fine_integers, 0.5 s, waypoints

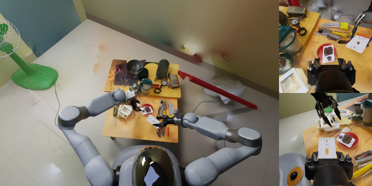R 402 -81 103, 18 75 -63, 84 -45 -30, 66. L 524 31 121, 10 -49 -86, -98 -19 0, 66. Camera -20 40 1352, 48 0 -88, -2 -100 -1
40222,-8097,10277,-21106,-10686,-7314,6622,52371,3109,12110,21227,-17505,5741,6552

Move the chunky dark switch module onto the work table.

40133,-11789,12789,-20329,-9319,-7609,2582,52711,-97,9075,21200,-17439,5735,6467
